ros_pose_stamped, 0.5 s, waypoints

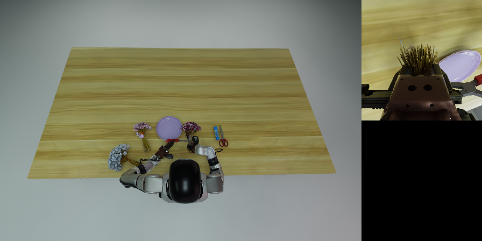R 248 -50 92, 36 31 -88, -4 95 32, 26. L 264 66 144, 73 -68 -5, -15 -24 96, 54. Camera -35 16 1167, 40 0 -92, 0 -100 0
right_pose: {position: {x: 0.2477, y: -0.0496, z: 0.0922}, orientation: {x: 0.013, y: 0.969, z: 0.165, w: 0.186}}
right_gripper: {position: 0.0259}
left_pose: {position: {x: 0.2638, y: 0.0663, z: 0.1436}, orientation: {x: 0.698, y: 0.196, z: 0.361, w: 0.587}}
left_gripper: {position: 0.0536}

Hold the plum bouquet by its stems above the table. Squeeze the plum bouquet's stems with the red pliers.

right_pose: {position: {x: 0.2164, y: -0.1167, z: 0.0662}, orientation: {x: 0.142, y: 0.960, z: -0.030, w: 0.239}}
right_gripper: {position: 0.0000}
left_pose: {position: {x: 0.2601, y: 0.0817, z: 0.1292}, orientation: {x: 0.572, y: 0.354, z: 0.157, w: 0.723}}
left_gripper: {position: 0.0512}
